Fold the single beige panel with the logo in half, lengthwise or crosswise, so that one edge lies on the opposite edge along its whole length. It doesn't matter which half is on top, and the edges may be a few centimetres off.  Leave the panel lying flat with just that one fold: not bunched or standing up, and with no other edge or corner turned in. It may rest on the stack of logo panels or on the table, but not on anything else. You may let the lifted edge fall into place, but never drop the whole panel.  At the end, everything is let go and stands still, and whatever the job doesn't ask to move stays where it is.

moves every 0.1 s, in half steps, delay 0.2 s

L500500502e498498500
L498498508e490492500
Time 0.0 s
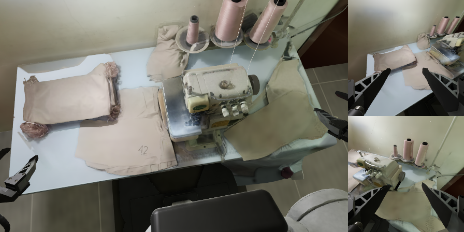C572 R601631305459557571585497552082e604636197 L407633272521559578597497476083e436634168

L496496518500504500500e478484498
L497494526e465474499
L497494536500506502500e457466499
L499498543498506502500e451460502
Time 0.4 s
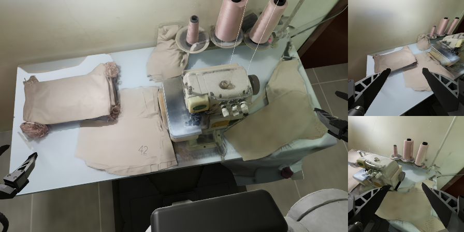C572 R601631305459557571585497552082e604636197 L406632276522558578597497475083e433631168

L500502549496506499500e444452505
L503506556494506499500e439444510
L504514560492504498500e433438517
L510524561489504496500e434434525
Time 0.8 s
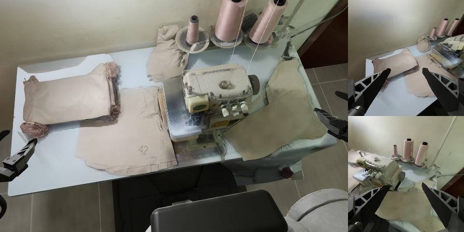C572 R601631305459557571585497552082e604636197 L406631284524558577596497472083e424624169

L512536562485502493500e432432535
L514548562481500494500e434430546
L517562557476498495500e438430555
L518576551472496496500e442432564
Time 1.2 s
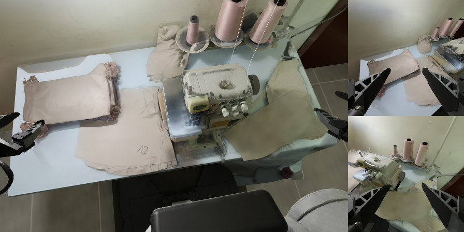C572 R601631305459557571585497552082e604636197 L407637299527564572596490473083e409609177

L518590540468492498500e449436571
L518600530465492499500e455442579
L519608516463492501500e462448584
L516612503462490505500e470454588
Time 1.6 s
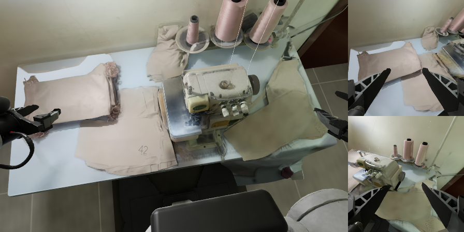C572 R601631305459557571585497552082e604636197 L410653308525576560597483482083e399597190

L514614491460490508500e478460589
L513614476459492510500e484470591
L511606467461494512500e490478588
L508598461463494513500e495484583
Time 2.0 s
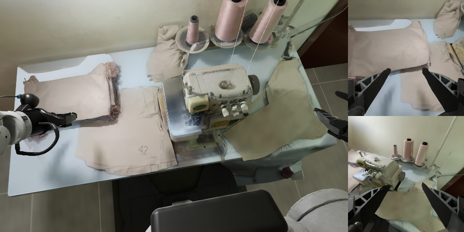C572 R601631305459557571585497552082e604636197 L412672308518589542598483494083e394590204

L503578464467496514500e501486576
L501564465471496514500e504492568
L500558459473498513500e505496556
L499546463477500512500e505498544
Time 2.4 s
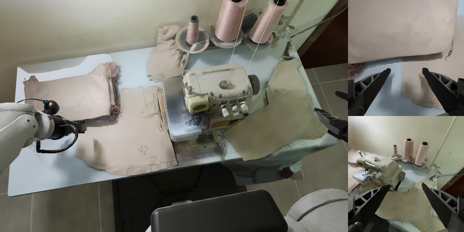C572 R601631305459557571585497552082e604636197 L412691300506598517600493503083e394586221

L499532473484500509500e505500534
L501520484491500504500e504500519
L500510492e500500508
L498504498
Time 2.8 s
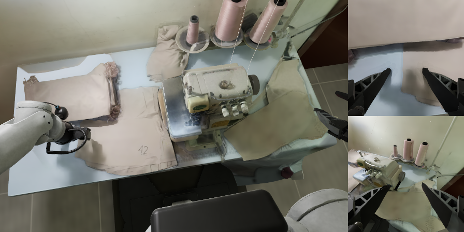C572 R601631305459557571585497552082e604636197 L413698295501600506600499504083e394586228

hold
hold
hold
L500500498500500502460
L501500496500498502460
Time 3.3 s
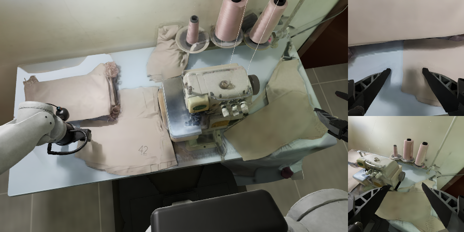C572 R601631305459557571585497552082e604636197 L412698294500600505600499504083e394586229

L503502495500498500460
L503502495500498500476e502482511
L501502494500498500488e503478513
L499500496
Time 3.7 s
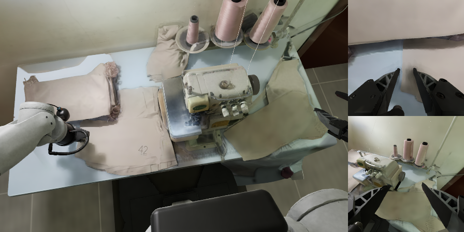C572 R601631305459557571585497552082e604636197 L413699294500600506600499506029e395585229

L499500496
L501502496
L500506498e506480520
L498508498e507478524
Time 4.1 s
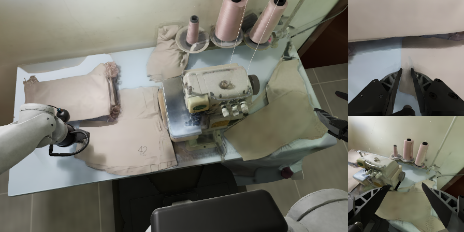C572 R601631305459557571585497552082e604636197 L413699293500600505600500505026e395583230

L500500500500500500500
hold
hold
hold
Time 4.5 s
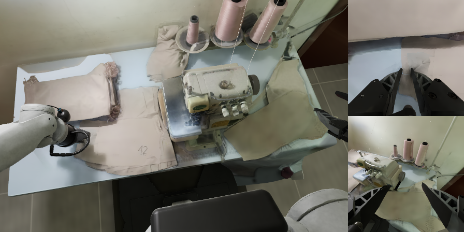C572 R601631305459557571585497552082e604636197 L413699294500600506600499506025e396580233

L500502498500500500474
L500502498500500500474
L501502496498500500486
L501502496498500500491
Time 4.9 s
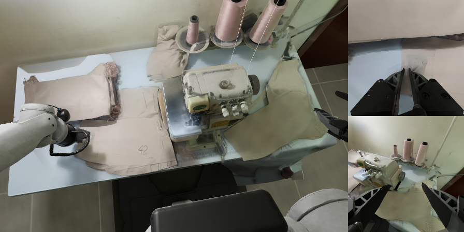C572 R601631305459557571585497552082e604636197 L413699294500600507600500506009e396580233

L501502496498502500491
L501502496500502500491
L502486488
L504468480
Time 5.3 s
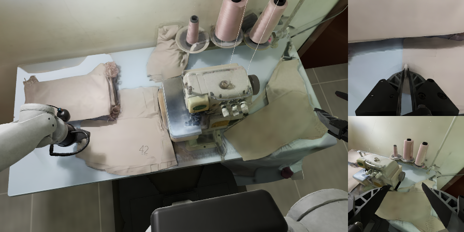C572 R601631305459557571585497552082e604636197 L413699294500600506600499505009e396580232

L511448486
L517434495
L513456505
L504482511e501494496
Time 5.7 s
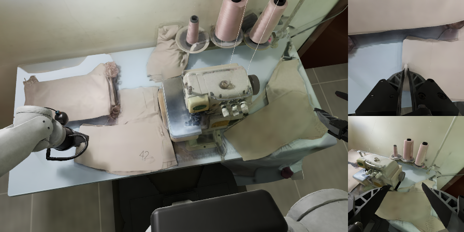C572 R601631305459557571585497552082e604636197 L415693289500600504600500505009e394580226

L499496506
L499494506
L500494508
L501496506
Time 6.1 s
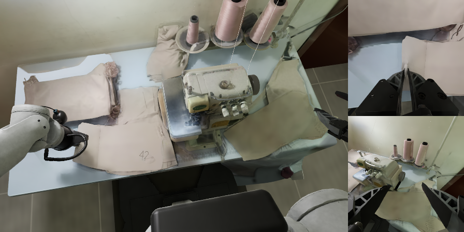C572 R601631305459557571585497552082e604636197 L416689289500600506600499505009e394580223

L499498504
L499498504
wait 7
L512456500498498502491
L524412501
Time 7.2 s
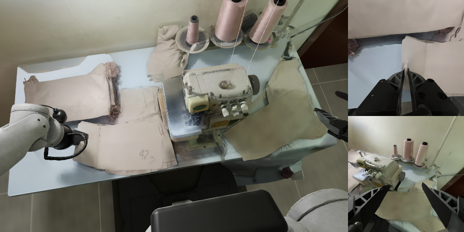C572 R601631305459557571585497552082e604636197 L416689290500600506600499505009e394579222

L547394510
L561398512
L580416510
L592430511504500501491e521424547
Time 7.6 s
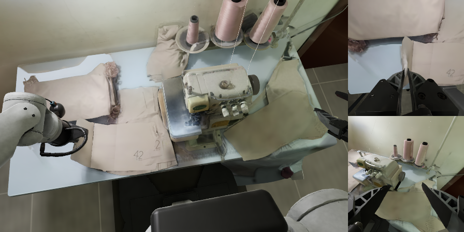C572 R601631305459557571585497552082e604636197 L424671289500600504600500507009e395576220

L569460504e521432545
L536484501499502504492
L527496497
L531496496498498500492
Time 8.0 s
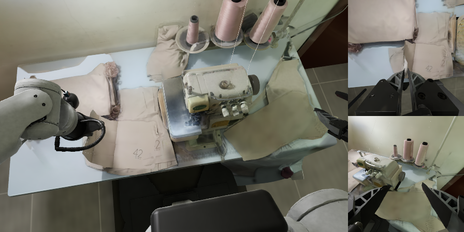C572 R601631305459557571585497552082e604636197 L437662291499600506600500508009e397566226

L531496498
L529496498
L529496498
L527498497498498500492
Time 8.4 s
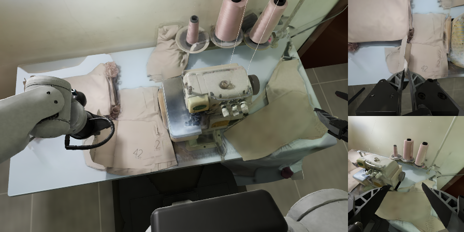C572 R601631305459557571585497552082e604636197 L443661291500600506600500509009e400562231

L527500497
L529502496498500498492
L531504496499500496492
L531504496
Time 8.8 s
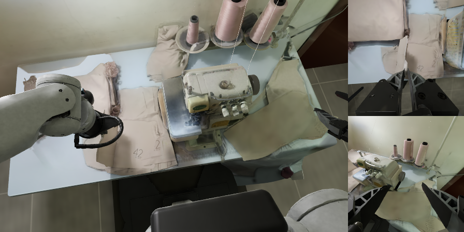C572 R601631305459557571585497552082e604636197 L449660292500600506599499511009e402559235

L531504496498498498492
L531504496501498496492
L531504496
L527504495
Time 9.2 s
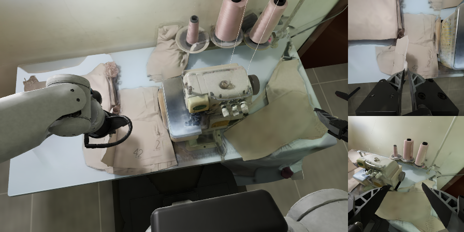C572 R601631305459557571585497552082e604636197 L454660292502600506599497512009e404558238

L527508497499500496492
L527512495497498493492
L527514495497498493492
L529514498499498494492
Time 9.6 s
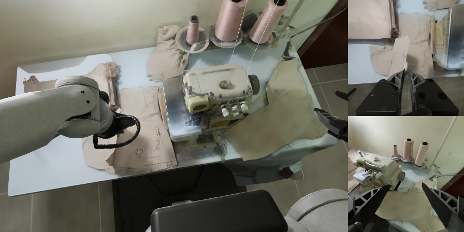C572 R601631305459557571585497552082e604636197 L460662292505600507599494513009e405557241

L529514498
L529514496499500496492e497522516
L530514494499500494492e493526513
L526512495499498494492
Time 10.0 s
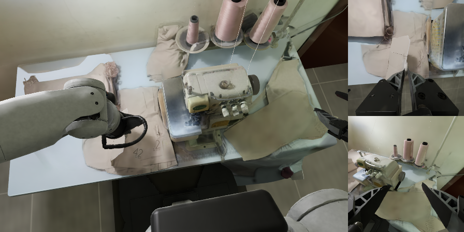C572 R601631305459557571585497552082e604636197 L466664293508599507599491514009e406558245

L524516495499498494492
L523520497499500494492
L522522494499500494492
L523522497e495530513
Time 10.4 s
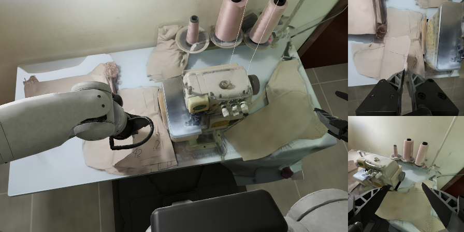C572 R601631305459557571585497552082e604636197 L471667292513599508598486515009e406562248

L523522497499500494492e495534513
L526524495498500491492
L521524496499498494492
L519520498
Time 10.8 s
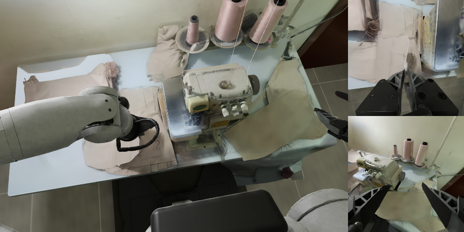C572 R601631305459557571585497552082e604636197 L475670292517598508597482516009e406566251

L517522495499500496492
L517524497499500494492e494530507
L515528497499500494492e494532507
L515530495499500494492
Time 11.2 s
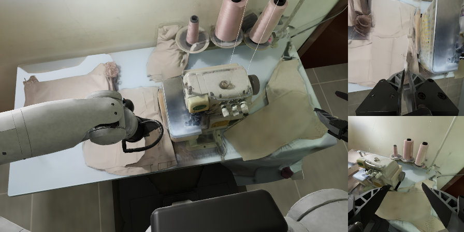C572 R601631305459557571585497552082e604636197 L479674293520598509597479516009e407568253

L515530495499500494492
L513530495499500494492
L511530494
L511526494499500496492
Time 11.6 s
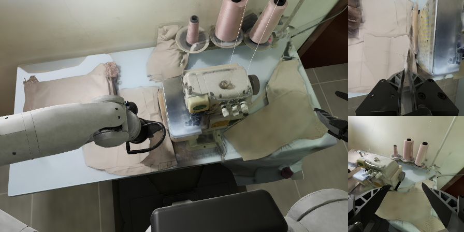C572 R601631305459557571585497552082e604636197 L482680293525596510595474515009e407573255

L509524494
L506524493e514494519
L506524493e520488522
L503520496498500500492
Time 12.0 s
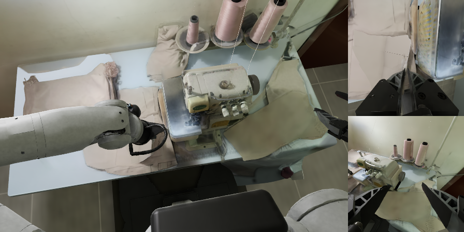C572 R601631305459557571585497552082e604636197 L485684293527596511594471516009e408575257

L502518498
L501518496
L501516494e514494513
L501516494e515490515
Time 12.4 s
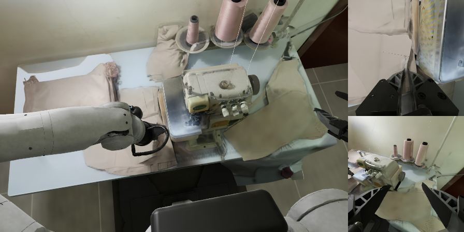C572 R601631305459557571585497552082e604636197 L485687293528596510594471516009e411575261

L501512496500502500492
L500510498
L500512498
L501512496
